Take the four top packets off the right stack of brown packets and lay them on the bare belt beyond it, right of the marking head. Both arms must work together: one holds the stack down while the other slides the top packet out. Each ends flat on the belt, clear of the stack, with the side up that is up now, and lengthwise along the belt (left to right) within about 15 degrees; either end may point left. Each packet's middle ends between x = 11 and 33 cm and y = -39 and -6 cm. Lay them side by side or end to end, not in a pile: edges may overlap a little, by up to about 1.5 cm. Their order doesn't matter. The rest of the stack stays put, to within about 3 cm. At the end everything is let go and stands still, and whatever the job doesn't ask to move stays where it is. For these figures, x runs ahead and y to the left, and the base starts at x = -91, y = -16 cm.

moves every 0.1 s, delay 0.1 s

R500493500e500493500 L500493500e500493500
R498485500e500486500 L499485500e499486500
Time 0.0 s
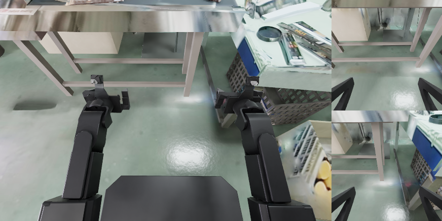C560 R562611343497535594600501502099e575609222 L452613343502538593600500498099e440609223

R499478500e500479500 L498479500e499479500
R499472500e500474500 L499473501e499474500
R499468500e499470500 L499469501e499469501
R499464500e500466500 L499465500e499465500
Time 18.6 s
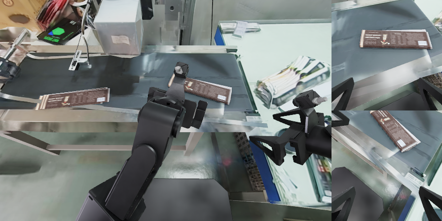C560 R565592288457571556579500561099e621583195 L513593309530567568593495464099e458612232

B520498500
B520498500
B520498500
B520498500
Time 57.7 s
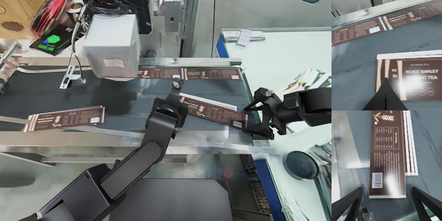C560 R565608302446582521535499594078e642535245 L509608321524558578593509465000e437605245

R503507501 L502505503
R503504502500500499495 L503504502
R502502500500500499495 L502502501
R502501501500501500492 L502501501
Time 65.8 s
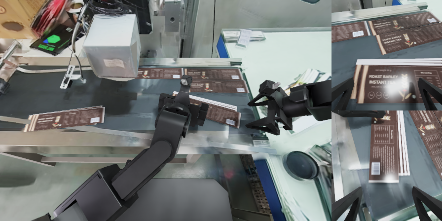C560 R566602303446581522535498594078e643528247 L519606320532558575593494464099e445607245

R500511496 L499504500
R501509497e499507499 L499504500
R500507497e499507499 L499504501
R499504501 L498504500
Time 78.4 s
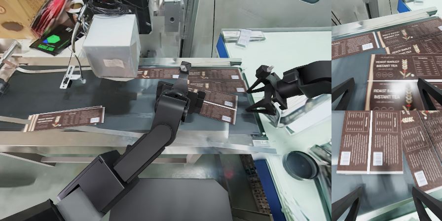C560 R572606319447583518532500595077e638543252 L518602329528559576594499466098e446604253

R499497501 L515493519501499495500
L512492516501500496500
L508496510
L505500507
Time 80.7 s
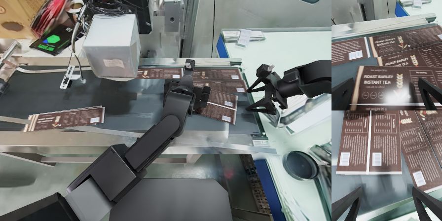C560 R572606320447582518532500595077e638544251 L523606335531557577594493467099e450603257

hold
Re499498500 L500495500e501496500
Re499496501 L500493500e501493500
Re498495501 L500490501e501490500
R499499499e498493501 L500488500e501488500
R502495501e498490501 L500487500e501487500
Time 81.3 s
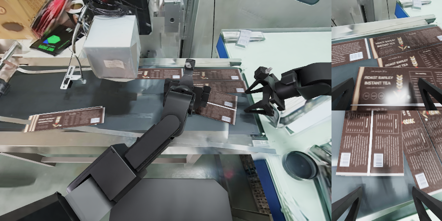C560 R568605323445582517528499596077e637542257 L521603338529556578595494470099e450601257

R505495502e499489501 L500487500e501487500
R504497501e499490501 L500487500e501487500
R503498501e498491501 L500487500e501487500
R502499499e498492501 L500487500e501487500
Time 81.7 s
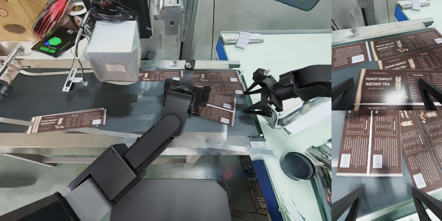C560 R567604322446582518529499596077e635541256 L519601337529556577595494469099e448598256

R502499499e498492501 L500487500e501487500
R501498500e498491501 L500487500e501487500
R500497500e498492502 L500487500e501487500
R500497500e498492501 L500487500e501487500
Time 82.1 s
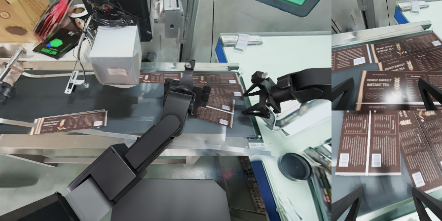C560 R568612323446582518531499595077e634546257 L519605338529556577595494469099e448603258

Re498493501 L500489500e501489500
Re499495501 L500492500e501492500
Re499497500 L501494500e501494500
Re499498500 L501496500e501495499
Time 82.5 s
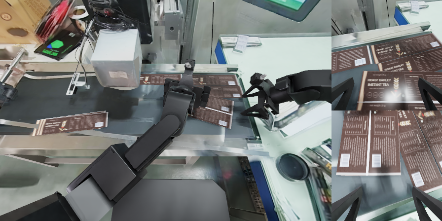C560 R566615319446582518531499595077e632549252 L518607333529557577595494469099e446604254

Re499498500 L501496500e501496499
Re499498500 L501496500e501496499
L500496500
L500497500
L501497500
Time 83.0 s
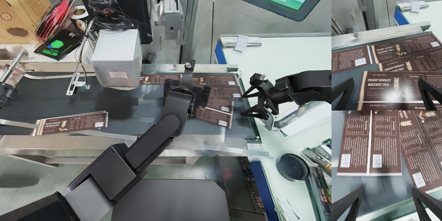C560 R566615319446582518531500595077e632549252 L518607333529557577595494469099e446604254

L501497500
L500497500
L500498501
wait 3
L496510502499499501500
L494519503498499502500
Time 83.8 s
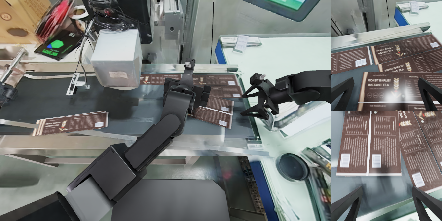C560 R566615319446582518531499595077e632549252 L518606334529556577595494469099e446604254

L493524503497499502500
L493519501497499502500
L493518499497499501500
L495518498
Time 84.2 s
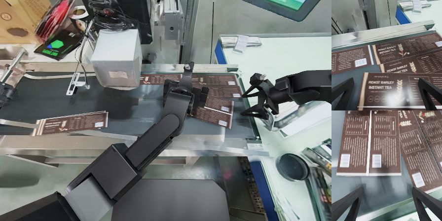C560 R566615319446582518531499595077e632549252 L517610335528556578595495469099e446604254

L495521497497499501500
L495520495497499501500
L495520495497500501500e494500497
L496520495497500501500e494499498
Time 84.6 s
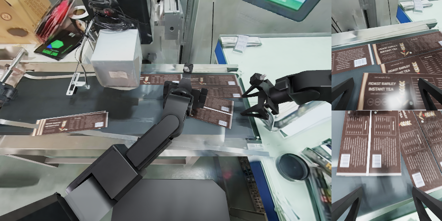C560 R566615319446582518531499595077e632549252 L517613336528556578595494470099e446604253

L495518496497500502500
L499515495497500501500
L499512496
L499511495
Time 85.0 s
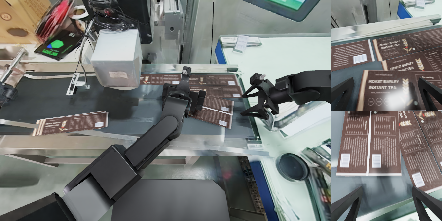C560 R566615319446582518531499595077e632549252 L516616336528557578595495470099e444604253

L500510495
L500509495
L500509494
L500508494
L500508494
L499508495
L499506496
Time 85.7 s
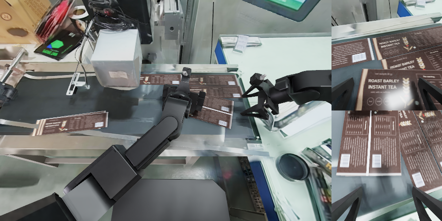C560 R566615319446582518531499595077e632549252 L516617336528557577595495470099e444604253

L499503498
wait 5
L500500500
L500501500
hold
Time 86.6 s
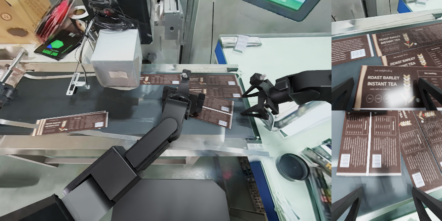C560 R566615319446582518531499595077e632549252 L516619335528558576595495470099e444605252

hold
L500499500500500500460
L500498500500500500460
L500498500500500500460
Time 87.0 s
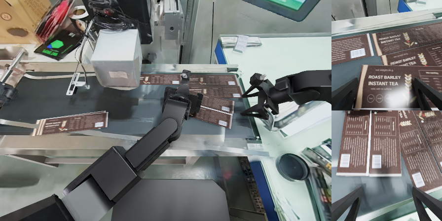C560 R566615319446582518531499595077e632549252 L516619335527558576595495470075e444605252

L500498500501500500460
L500498500501500500463
L500499500500500500479
hold
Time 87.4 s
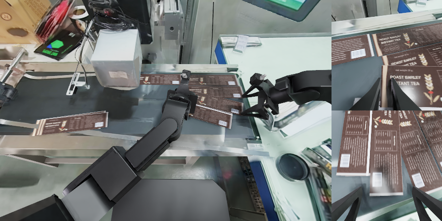C560 R566615319446582518531499595077e632549252 L516619335527558577595495470014e444605252

hold
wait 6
R499501500 L500494500
R499502500 L500490500
R499504499499499500500 L496490494501500502495
